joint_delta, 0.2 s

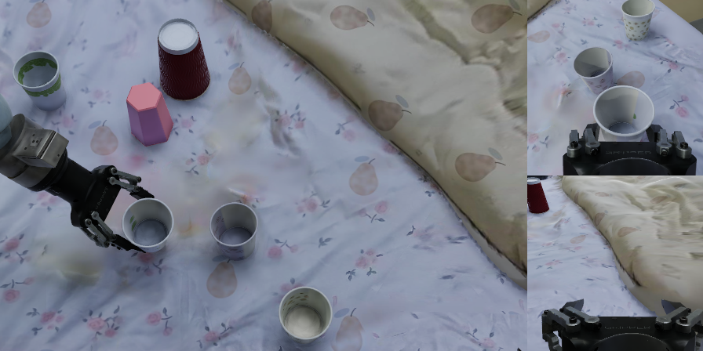R joints -110 76 72 136 17 -31 -39, 309 -326 114, 80 22 -56, 29 -96 4, 104. L joints -22 -33 69 -75 -34 -15 70, 462 207 62, -15 -61 -78, -93 35 -10, 62. Camera 124 36 913, 45 1 -89, 2 -100 0

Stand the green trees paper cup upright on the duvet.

L525489496547453491510498
